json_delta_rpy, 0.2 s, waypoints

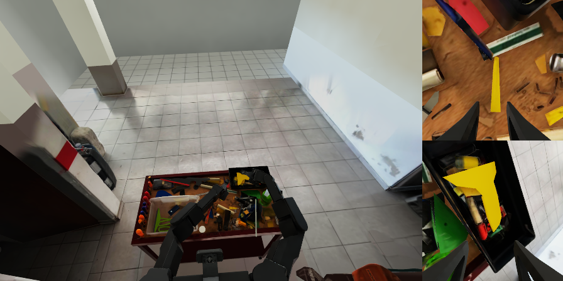R 620 -320 186, 53 -1 -85, 77 -40 49, 52. L 570 -104 45, 26 -22 -94, -65 -76 0, 31. Camera -45 -11 1264, 70 -3 -72, -6 -100 -2

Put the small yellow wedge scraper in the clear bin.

{"right": {"position": {"x": 0.0, "y": 0.0, "z": -0.1}, "grip": 0.53}, "left": {"position": {"x": 0.8, "y": -2.2, "z": -5.0}, "rotation": {"roll": -0.2, "pitch": 0.2, "yaw": 0.0}, "grip": 0.32}}
